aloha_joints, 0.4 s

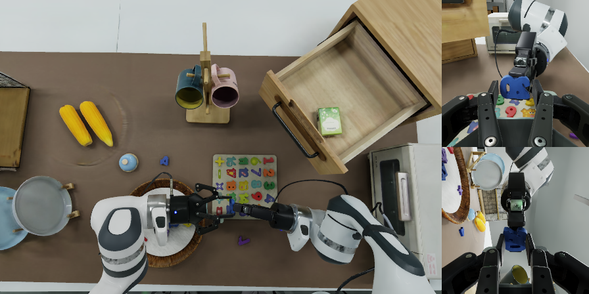R joints -3 9 13 -152 116 89 109, 412 -58 161, 21 96 19, -1 -20 98, 30. L joints -29 1 -1 -140 -107 119 142, 414 -36 166, 5 -98 -20, -100 -5 -2, 47. Camera 481 -15 859, 15 0 -99, 1 -100 0
[-0.512, 0.016, -0.022, -2.447, -1.862, 2.072, 2.480, 0.53, -0.046, 0.160, 0.224, -2.657, 2.019, 1.550, 1.911, 0.35]

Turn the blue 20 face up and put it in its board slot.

[-0.436, -0.163, 0.042, -2.489, -1.555, 2.089, 2.059, 0.54, -0.036, 0.032, 0.211, -2.677, 1.905, 1.779, 1.604, 0.00]
